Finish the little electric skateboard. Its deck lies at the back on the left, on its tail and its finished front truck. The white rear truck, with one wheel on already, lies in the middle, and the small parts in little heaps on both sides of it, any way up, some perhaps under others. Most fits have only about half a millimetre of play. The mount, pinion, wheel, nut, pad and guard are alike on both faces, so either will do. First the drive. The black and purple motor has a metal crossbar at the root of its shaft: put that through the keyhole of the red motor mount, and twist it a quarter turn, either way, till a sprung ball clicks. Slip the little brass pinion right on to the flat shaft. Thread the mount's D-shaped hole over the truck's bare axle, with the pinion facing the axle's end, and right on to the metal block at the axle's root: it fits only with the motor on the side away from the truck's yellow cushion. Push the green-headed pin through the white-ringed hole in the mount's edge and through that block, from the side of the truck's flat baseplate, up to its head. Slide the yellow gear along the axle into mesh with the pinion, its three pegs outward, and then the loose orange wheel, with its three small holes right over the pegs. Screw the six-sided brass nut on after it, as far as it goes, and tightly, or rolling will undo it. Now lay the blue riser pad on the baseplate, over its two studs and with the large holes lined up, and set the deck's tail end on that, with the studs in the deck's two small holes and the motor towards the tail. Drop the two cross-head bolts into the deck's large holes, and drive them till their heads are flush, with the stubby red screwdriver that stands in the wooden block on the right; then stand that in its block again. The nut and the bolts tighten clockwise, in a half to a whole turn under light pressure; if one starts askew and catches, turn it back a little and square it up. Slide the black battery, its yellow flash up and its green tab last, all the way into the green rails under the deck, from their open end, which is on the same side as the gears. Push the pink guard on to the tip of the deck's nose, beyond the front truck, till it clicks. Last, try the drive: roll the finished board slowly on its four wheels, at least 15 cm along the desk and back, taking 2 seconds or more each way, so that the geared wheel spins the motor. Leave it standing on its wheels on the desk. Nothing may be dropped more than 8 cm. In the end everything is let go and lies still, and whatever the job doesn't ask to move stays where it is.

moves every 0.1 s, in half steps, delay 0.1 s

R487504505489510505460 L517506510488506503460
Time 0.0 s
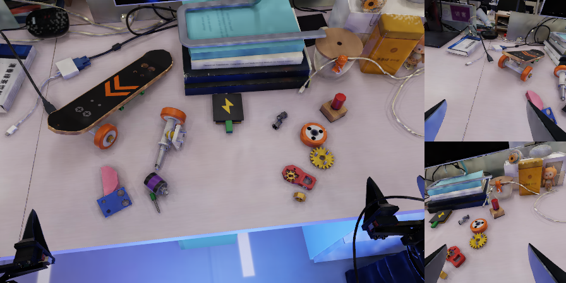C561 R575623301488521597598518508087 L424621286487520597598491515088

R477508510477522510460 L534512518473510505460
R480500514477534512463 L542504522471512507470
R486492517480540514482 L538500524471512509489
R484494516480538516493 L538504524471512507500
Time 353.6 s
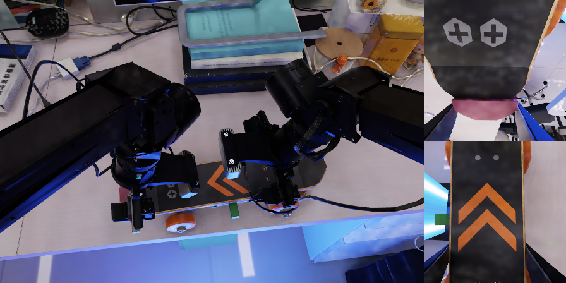C561 R517636308453588494484498599080 L464632298469595495517501402062

R483500494499496506490 L524506501499500490490
R483500494499496506490 L524506501499500490490
R483500494499496506490 L524506501499500490490
R481500494499496506490 L522504498499500490490
R481500494499496506490 L522504498499500490490
R483500494499496506490 L522504498499500490490
R481500494499496506490 L522504498499500490490
R483500494499496506490 L522506498499500490490
R483500494499496506490 L522504498499500490490
R481500494499496506490 L522504498499500490490
R481500494499496506490 L524506501499500486490
R481500494499496506490 L526506503500500484490
R479500494499496506490 L526506505500500480490
R477500494499496506490 L526506505502500478490
R477500494499494506490 L528506503502502480490
R477500492499494506490 L524504503499502486490
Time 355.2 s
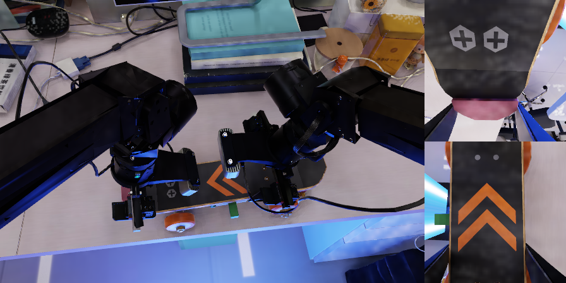C561 R517636308454588494484498599080 L465633298474596496518501402062

R477500492499494506490 L526504503499502488490
R475500491499494508490 L528504501499502488490
R475500491499494508490 L528504501499502488490
R475500491499494508490 L528504503499502488490
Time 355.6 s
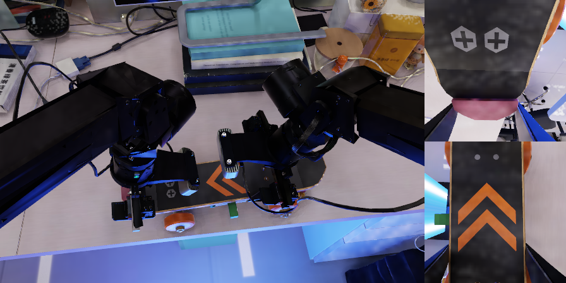C561 R517636308454589494484498599080 L465633298473596496518501402062

R475500491499494508490 L528504501499502488490
R475500491499494508490 L528504501499502488490
R475500491499494508490 L528504503499502488490
R475500491499494508490 L528504501499502488490
R475500491499494508490 L528504501499502486490
R475500491499494508490 L528504501499502486490
R475500491499494508490 L528504501499502486490
R475500491499494508490 L528504501499502486490
R475500491499494508490 L528504501499502486490
R475500491499494508490 L528504501499502486490
R475500491499494508490 L528504501499502486490
R477500492499494508490 L528504501499502486490
R475500491499494508490 L528504501499502486490
R473500491499494508490 L530506503499502486490
R471500491499494508490 L534506506499502486490
R471500491499494510490 L534506506499502486490
R471500491499494510490 L534506504499502486490
R475500493499494510490 L526504503501502488490
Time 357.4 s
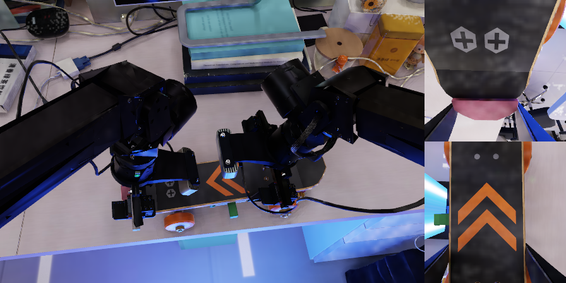C561 R517636308455589495485498599080 L465633298473596496518501402062

R481500494499494510490 L520504502501500490490
R485500494499494508490 L514502501501500492490
R490500497499494508490 L508502499501500494490
R490500497499494508490 L508502499
R494500497499494508490 L502500498500500498490
R498500498499496508490 L494500497
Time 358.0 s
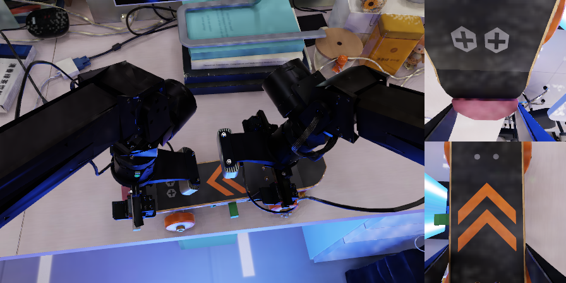C561 R517636308454589494484498599080 L465633299474596496518501402062

R498500498499496506490 L492500497
R496500498500496504490 L492500499
R496500498 L490500499
R496502498 L490500499
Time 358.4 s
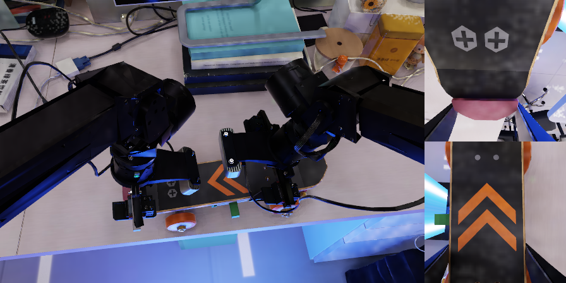C561 R517636308453588494484498599080 L466633298476597496518501402062

R496502498 L490500499
R496500498 L490500499
R496500498 L490498499
R496500498 L492498499
L492498499
L494500499
L494500499
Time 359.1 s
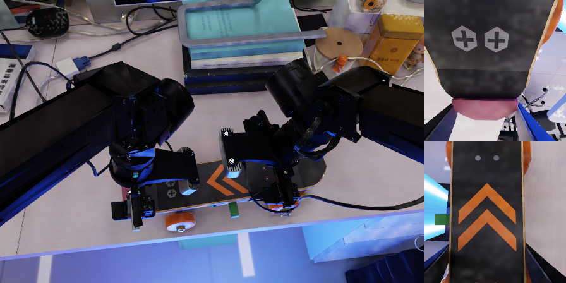C561 R517636308452588494484498599080 L465633298476597496518500402062

L494500499
L496498502
L496498502
L498500502
L498500504
hold
R500500498500498500514
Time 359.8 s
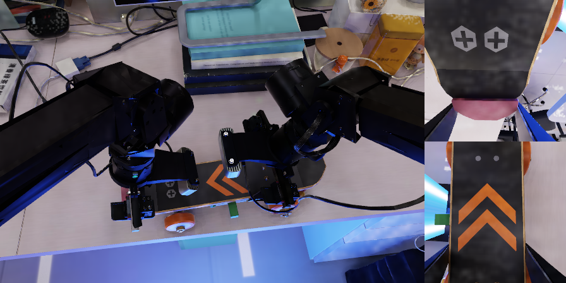C561 R517636308452587494483498599080 L465633298475597496518500402062

R500500498500498500508
R500500498498500500507
R503498494490510499500
R503498492490510499500
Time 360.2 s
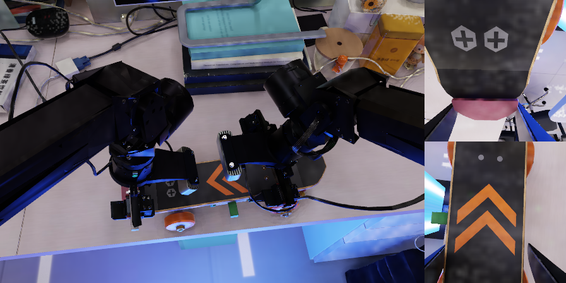C561 R517637308452588494479495598087 L465633299475597497518501402062

R502496496494508501500
R506466499496506502500
R512438497498506502500
R512430497500506502500
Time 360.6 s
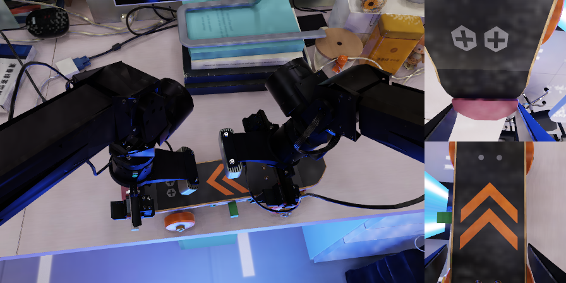C561 R518632308452588494483497598087 L465633299475597497518501402062

R513460489502520502500
R516486482504534502500
R516498484506544501500 L498500500500500502518
R513498489510546503500 L500500500500500502518
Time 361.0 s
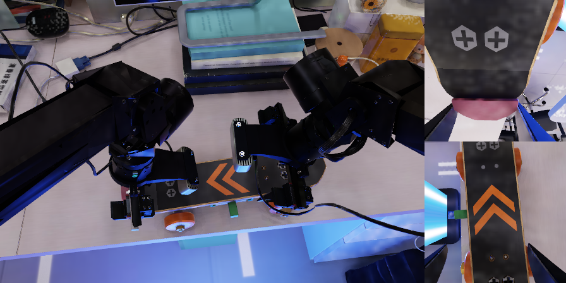C561 R521627304451587504500495600087 L465632299475597497518501402063

R511498493510544503500 L508472501504500498515
R511496495510540503500 L522446498507500493500
R508496499508532503500 L522444498507502493500
R511498495508536503460 L530470499506502481510
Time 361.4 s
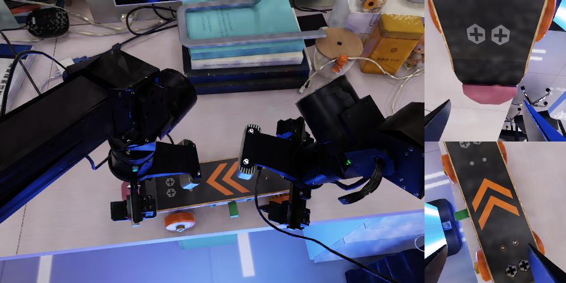C561 R523626301453586519523491597087 L467624300476597502517506402078

R513498491508540501460 L540494500503500468510
R515496492510546501461 L552504503502502458506
R515496494510548503480 L555508508503504456500
R515498492510548503492 L557510508503504454500
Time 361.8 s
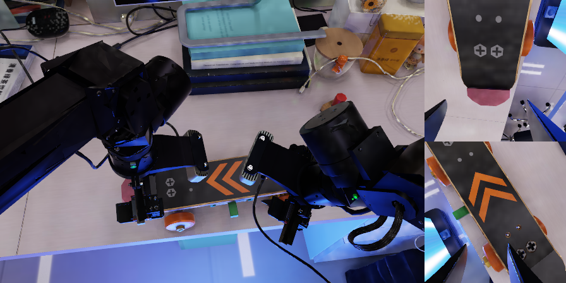C561 R526627298460585534546487588036 L473624300495600503519504402087

R517498492512548503500 L557510508505504454500
R517496492512550503500 L559506510505504454500
R519494494512550505500 L559504510505506454500
R519498492512550505500 L559504510505506454500
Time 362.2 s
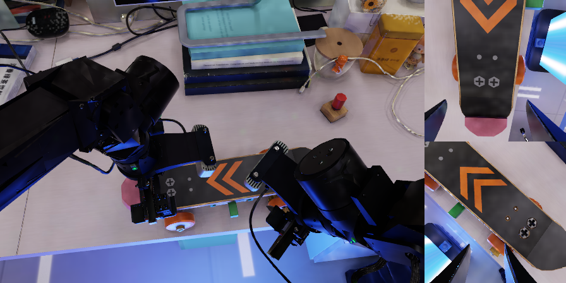C561 R528626294470582548568484571035 L482627301521598505519501402087

R521504490512550503500 L559502510507506452500
R523518488512550503500 L561502510507506452500
R525528491512550503500 L561498512507506452500
R523536492512548503500 L561504510506504458500
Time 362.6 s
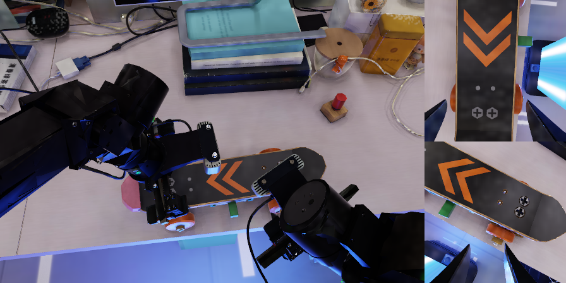C561 R531630290484580558585482549035 L491629302544589507518499402087

R519532494512542503500 L555508510506504464500
R514526497512536503500 L549508509503504470500
R512520505510528503500 L534502506502504480500
R511516509510522503500 L520498500501502488500
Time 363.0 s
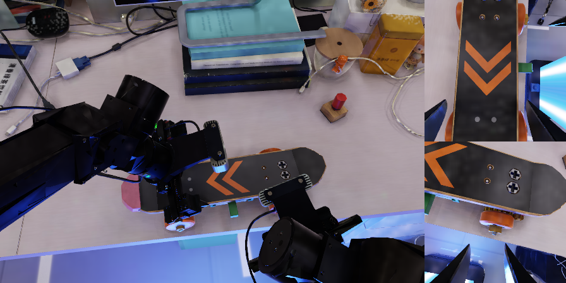C561 R534637288496578563593481530035 L497632304557582509518499402087

R509512511510516503500 L514494497501502492500
R507510511510514501500 L512494497501504492500
R505510509508512501500 L512492499501504492500
R505510509508512501500 L512492499501504492500
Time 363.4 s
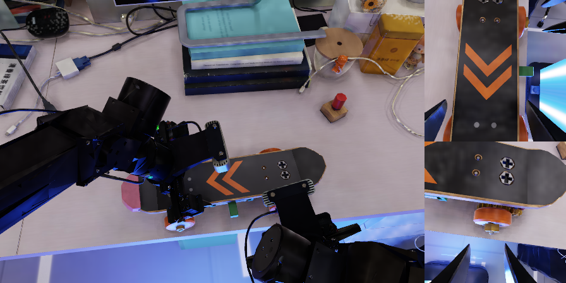C561 R534640288500577564596481523035 L498632304558581509518499402087

R507510509508512499500 L508496499
R507504509508510499500 L504498498
R505498509508506499500
R503496508508504499500
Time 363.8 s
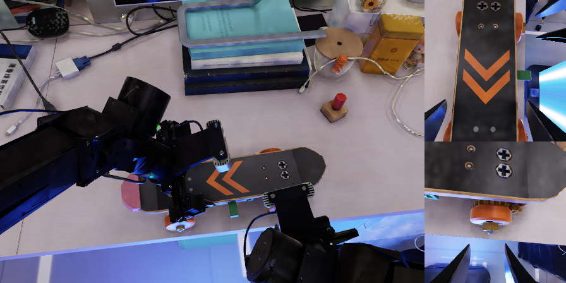C561 R535642288502576564596481519035 L499632304560580509517498401087

R503496508508502499500
R505494509506502499500
R505494509506502499500
R503496506
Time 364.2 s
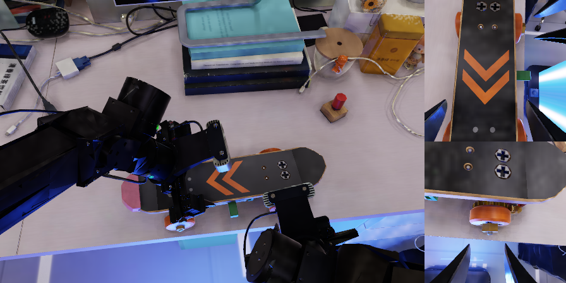C561 R535642289503575566597481518035 L499632304560580509517498401087

R502496504
hold
hold
hold
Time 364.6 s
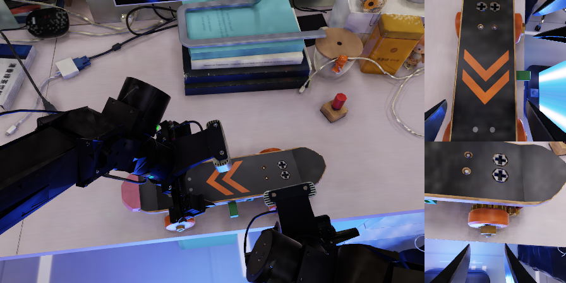C561 R535641289503575567597480517035 L499631304560580509517498401087

hold
R500506504 L508510503502502500500
R501512508500502500500 L512520505504504498500
R499512508 L512522505
R499510508 L510522505
R499510508498502500500 L512516505
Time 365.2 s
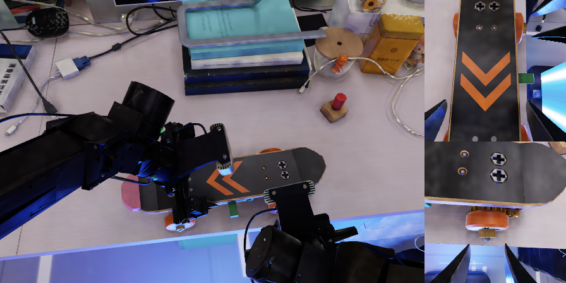C561 R535643291504574567597481516035 L501634305561579509515500401087

R499512508 L510518503
R497510506 L508514503
R493510505 L504510502
R495514506 L500508502
